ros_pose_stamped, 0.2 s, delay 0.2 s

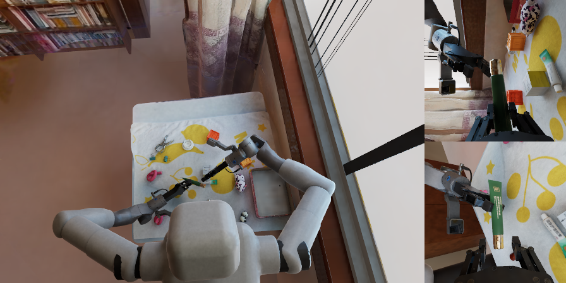R 326 11 158, -34 76 -55, 53 -33 -79, 39. L 314 89 124, 53 -85 -6, -13 -1 -99, 23. Camera 42 -12 1282, 38 -1 -92, -4 -100 0
right_pose: {position: {x: 0.3263, y: 0.0112, z: 0.1582}, orientation: {x: -0.814, y: -0.333, z: 0.016, w: 0.475}}
right_gripper: {position: 0.0389}
left_pose: {position: {x: 0.3136, y: 0.0890, z: 0.1240}, orientation: {x: -0.241, y: 0.688, z: -0.668, w: 0.150}}
left_gripper: {position: 0.0228}

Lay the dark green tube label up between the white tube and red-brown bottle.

right_pose: {position: {x: 0.3148, y: 0.0306, z: 0.1408}, orientation: {x: -0.807, y: -0.316, z: 0.029, w: 0.498}}
right_gripper: {position: 0.0399}
left_pose: {position: {x: 0.3136, y: 0.0890, z: 0.1240}, orientation: {x: -0.242, y: 0.688, z: -0.668, w: 0.150}}
left_gripper: {position: 0.0000}
